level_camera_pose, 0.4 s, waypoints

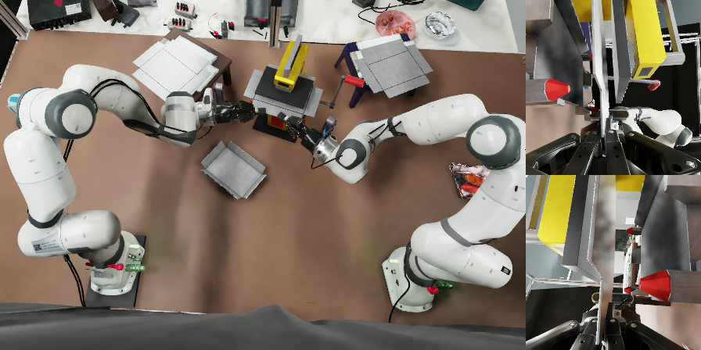R 85 1077 622, -76 -4 65, 0 100 6, 3. L 16 1077 642, 100 -1 5, -1 -100 -4, 3. Camera 1286, 2 94 35, 100 -2 0
R521769405424496565500600506003 L504769411600499505499400496003

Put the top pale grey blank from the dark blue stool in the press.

R521771408426497567500600504000 L505771413600500504500400500000
